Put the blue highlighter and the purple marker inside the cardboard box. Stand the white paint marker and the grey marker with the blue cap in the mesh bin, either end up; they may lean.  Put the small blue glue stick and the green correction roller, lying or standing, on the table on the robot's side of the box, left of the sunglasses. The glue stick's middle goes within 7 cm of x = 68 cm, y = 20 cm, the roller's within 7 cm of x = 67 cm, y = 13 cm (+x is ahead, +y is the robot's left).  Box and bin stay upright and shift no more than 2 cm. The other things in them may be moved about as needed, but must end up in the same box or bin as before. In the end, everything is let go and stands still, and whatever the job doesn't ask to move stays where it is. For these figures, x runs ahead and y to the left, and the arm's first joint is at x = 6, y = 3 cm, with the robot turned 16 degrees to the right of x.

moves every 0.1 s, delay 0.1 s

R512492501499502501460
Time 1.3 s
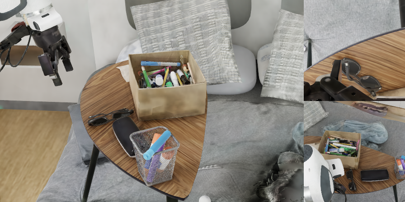C531 R439678575528596492519502598088e318578533

R524484501499504501460
R537479501498506502462
R545478501497507503472
R547481502497507504482
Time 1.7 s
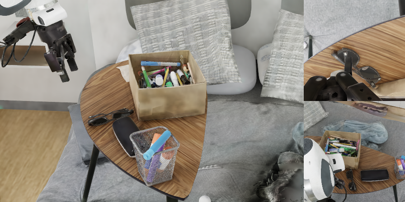C531 R446672574529595490523503597056e323578533

R549485504497507504491
R551487505497507504500
R550488505497507504500
R551489505497508504500
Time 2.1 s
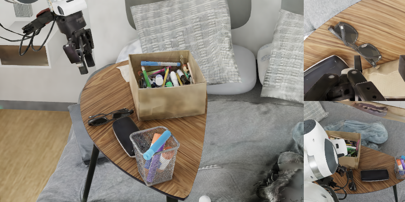C531 R457668575526596486527506596047e335579532

R553490505497508504500
R552491505498508504500
R553493505498508504500
R554494506498508504500
